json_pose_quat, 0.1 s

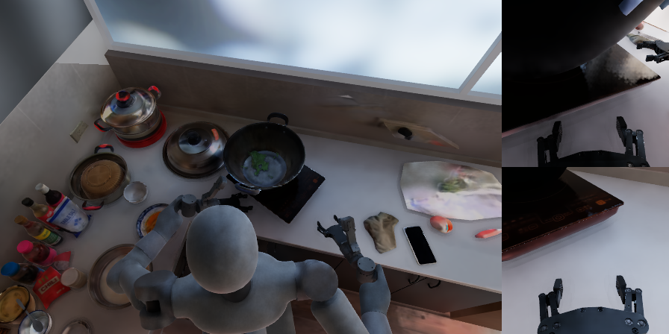R 277 -388 42, 90 23 -37, 24 -97 0, 70. L 413 -60 35, 11 -95 -31, -92 -22 33, 70. Camera -155 -46 1235, 53 -4 -85, -11 -99 -3
{"right": {"position": [0.277, -0.388, 0.042], "rotation": [0.069, -0.822, -0.101, -0.556], "gripper": 0.070}, "left": {"position": [0.413, -0.060, 0.035], "rotation": [0.463, 0.689, -0.422, 0.365], "gripper": 0.070}}

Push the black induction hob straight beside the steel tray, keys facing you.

{"right": {"position": [0.277, -0.388, 0.043], "rotation": [0.068, -0.823, -0.101, -0.555]}, "left": {"position": [0.424, -0.037, 0.031], "rotation": [0.441, 0.703, -0.419, 0.367]}}
